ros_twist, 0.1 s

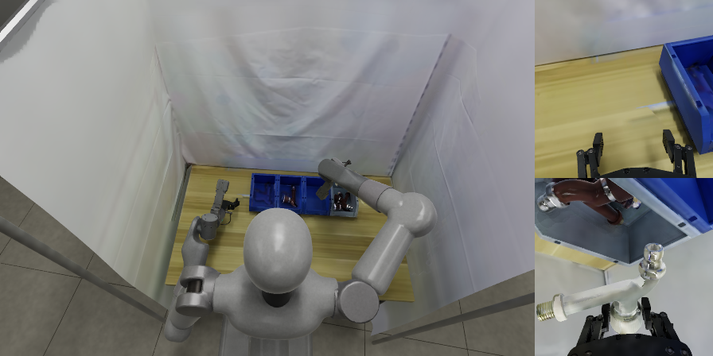R 577 -323 160, 41 -52 -75, 76 65 -3, 37. L 458 218 89, 80 -12 -58, -15 -99 0, 70. Camera -190 33 1282, 55 1 -84, 7 -100 3

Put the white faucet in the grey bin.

right_twist: {linear: {x: 0.005, y: -0.006, z: -0.025}, angular: {x: 0.00, y: -0.04, z: -0.08}}
right_gripper: {position: 0.025}
left_twist: {linear: {x: 0.000, y: 0.000, z: 0.000}, angular: {x: 0.00, y: 0.00, z: 0.00}}
left_gripper: {position: 0.070}
